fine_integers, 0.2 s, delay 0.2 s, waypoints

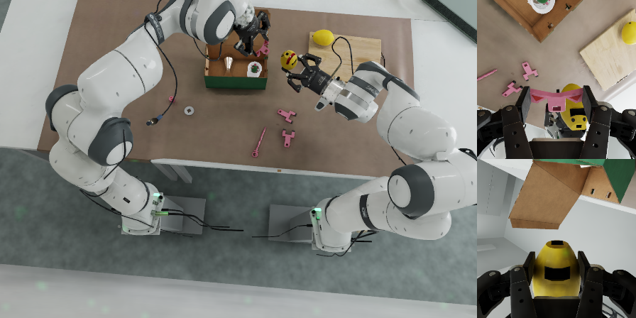R 493 -147 236, 56 83 -5, -80 51 -31, 56. L 499 -36 309, 10 -40 -91, 76 -56 33, 61. Camera -141 -8 1182, 26 1 -97, 8 -100 1
49290,-14723,23570,-9965,13149,5102,5595,49884,-3644,30906,24572,11643,-1169,6108

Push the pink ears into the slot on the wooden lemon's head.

48175,-15170,24849,-9735,12768,5066,1578,51034,-6658,30955,24648,12028,-1064,2136
